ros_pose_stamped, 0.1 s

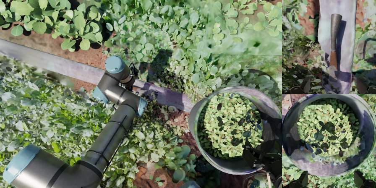R 378 -368 527, 49 -1 -87, 1 100 -1, 88. L 605 68 101, -16 -22 -96, 96 -28 -10, 87. Camera 461 -5 1225, 9 3 -100, 3 -100 -3
right_pose: {position: {x: 0.3778, y: -0.3677, z: 0.5266}, orientation: {x: 0.002, y: 0.967, z: -0.004, w: 0.255}}
right_gripper: {position: 0.0876}
left_pose: {position: {x: 0.6050, y: 0.0676, z: 0.1011}, orientation: {x: 0.788, y: 0.601, z: -0.132, w: 0.037}}
left_gripper: {position: 0.0872}

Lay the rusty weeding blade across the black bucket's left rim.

left_pose: {position: {x: 0.6093, y: 0.0847, z: 0.0929}, orientation: {x: 0.790, y: 0.604, z: -0.100, w: 0.017}}
left_gripper: {position: 0.0461}
